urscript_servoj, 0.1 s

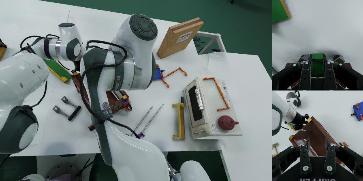R joints -71 -50 74 -95 59 101 11, 521 21 347, 33 21 -92, -4 -97 -24, 43. L joints -24 34 6 -87 -17 108 -43, 616 172 53, -23 -16 -96, 59 -81 -1, 25. Camera 150 11 868, 43 -18 -89, -2 -98 19
servoj([-1.2319, -0.8786, 1.2917, -1.6595, 1.0241, 1.7713, 0.1982]) # right
rq_move(130) # right
servoj([-0.4151, 0.5899, 0.1103, -1.5171, -0.3000, 1.8925, -0.7569]) # left
rq_move(182) # left

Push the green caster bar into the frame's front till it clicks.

servoj([-1.0840, -0.9433, 1.1599, -1.7914, 1.0228, 1.7389, 0.4175]) # right
rq_move(128) # right
rq_move(255) # left
